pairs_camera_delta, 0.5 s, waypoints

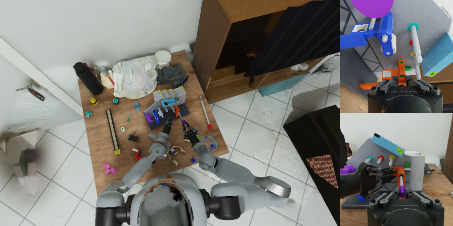R 87 56 1196, -39 -73 56, 91 -38 13, 14. L 30 -16 1224, 34 -83 45, 15 -42 -89, 16. Camera 1264, -1 -36 -93

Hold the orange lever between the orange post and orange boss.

R: position x=-5 y=-11 z=+4 rotation rx=-0.1 ry=-0.1 rz=+0.0 grip=-14 | L: position x=+0 y=+0 z=+0 rotation rx=+0.1 ry=+0.0 rz=+0.0 grip=-16
